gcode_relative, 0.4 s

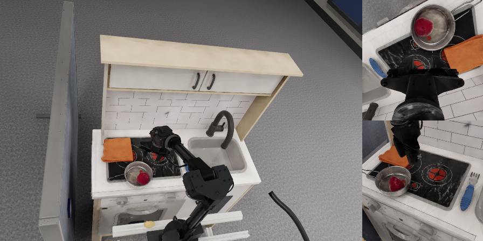R 277 53 167, 8 -1 -100, 39 92 2, 33. Camera -208 243 943, 61 -31 -73, -18 -95 25

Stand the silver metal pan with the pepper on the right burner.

G91 G1 X-6.7 Y48.9 Z-3.6 A1.1 B2.0 C-5.9 S32.9
